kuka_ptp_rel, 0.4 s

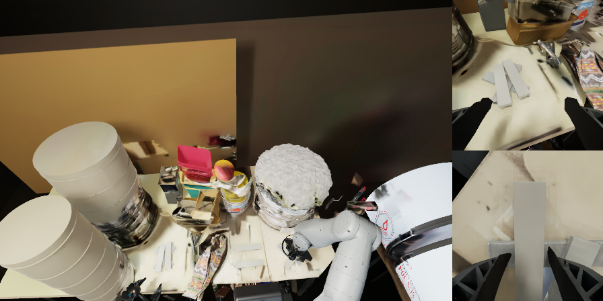R joints 26 -58 -82 -102 20 -3 24, 345 -283 23, -1 1 -100, 76 65 0, 46. L joints 124 -81 -153 -120 2 28 -81, 252 407 173, 75 -30 -59, -37 -93 0, 82. Camera -63 68 1275, 70 -4 -71, -9 -100 -3

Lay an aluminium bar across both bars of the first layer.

R: PTP_REL {A1 0.04, A2 -0.15, A3 0.08, A4 -0.27, A5 0.10, A6 0.76, A7 -0.17}
R: GRIP(0.5)
